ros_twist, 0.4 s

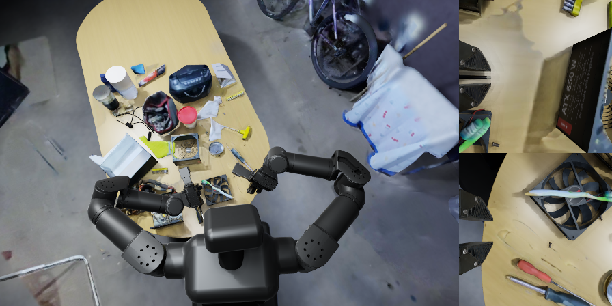R 282 -110 127, 6 13 -99, 88 -48 -1, 29. L 306 192 21, 35 11 -93, 32 -95 1, 18. Camera 71 -3 1251, 32 0 -95, -3 -100 -1

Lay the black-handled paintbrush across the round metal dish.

right_twist: {linear: {x: 0.002, y: -0.007, z: 0.004}, angular: {x: 0.00, y: 0.00, z: 0.00}}
right_gripper: {position: 0.030}
left_twist: {linear: {x: 0.000, y: 0.001, z: -0.005}, angular: {x: 0.00, y: 0.00, z: 0.00}}
left_gripper: {position: 0.018}
